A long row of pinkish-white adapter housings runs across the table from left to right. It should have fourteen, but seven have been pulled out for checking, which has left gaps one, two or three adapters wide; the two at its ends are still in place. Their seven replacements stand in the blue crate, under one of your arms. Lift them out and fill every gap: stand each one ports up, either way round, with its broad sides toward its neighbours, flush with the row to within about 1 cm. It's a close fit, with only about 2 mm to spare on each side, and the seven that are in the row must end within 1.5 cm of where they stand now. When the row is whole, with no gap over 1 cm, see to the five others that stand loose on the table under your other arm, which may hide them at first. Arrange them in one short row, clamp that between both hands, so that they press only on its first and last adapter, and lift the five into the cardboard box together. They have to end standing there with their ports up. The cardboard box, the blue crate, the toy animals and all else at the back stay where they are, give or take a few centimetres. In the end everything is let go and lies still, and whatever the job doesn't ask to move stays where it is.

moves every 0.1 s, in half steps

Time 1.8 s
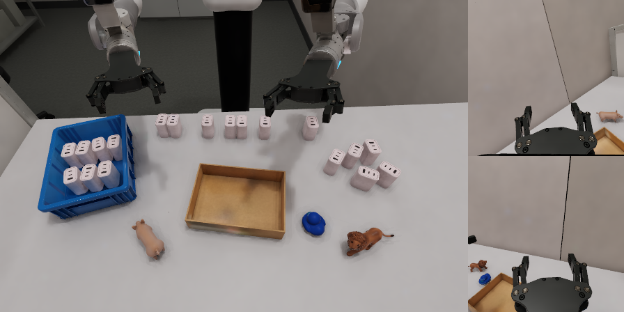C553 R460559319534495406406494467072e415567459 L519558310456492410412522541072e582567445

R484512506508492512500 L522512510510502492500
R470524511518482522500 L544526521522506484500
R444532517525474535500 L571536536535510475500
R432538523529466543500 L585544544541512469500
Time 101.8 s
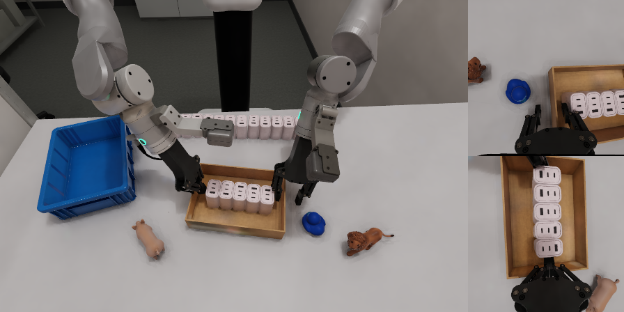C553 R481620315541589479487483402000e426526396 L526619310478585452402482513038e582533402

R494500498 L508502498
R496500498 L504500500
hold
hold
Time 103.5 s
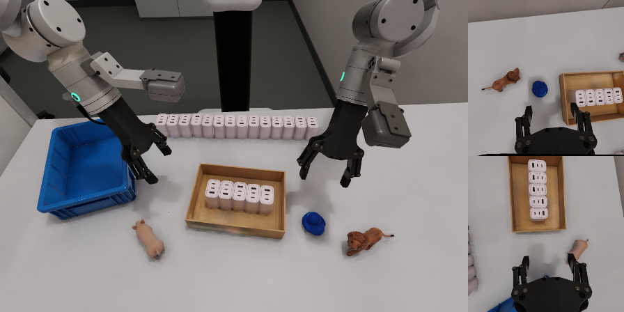C553 R463597317540589478487482402071e404512401 L539597308479585452402483513071e594523405

L496498500
L496498500
hold
hold
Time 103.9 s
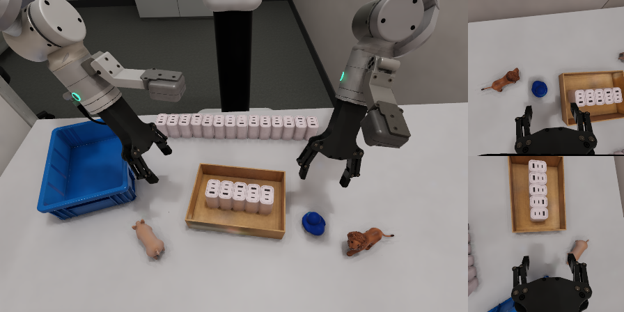C553 R463597317540589478487482402071e404512401 L539597308479585452402483513071e594523405

hold
hold
hold
hold
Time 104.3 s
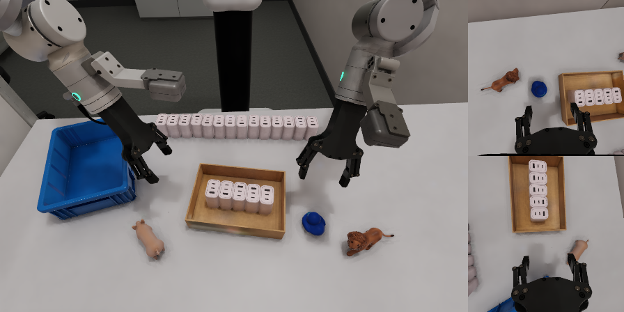C553 R463597317540589478487482402071e404512401 L539597308479585452402483513071e594523405

hold
hold
hold
hold
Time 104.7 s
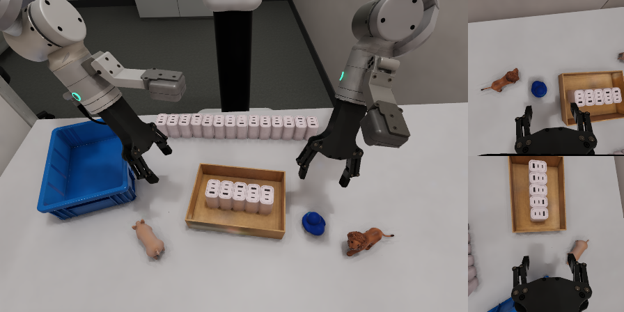C553 R463597317540589478487482402071e404512401 L539597308479585452402483513071e594523405

done
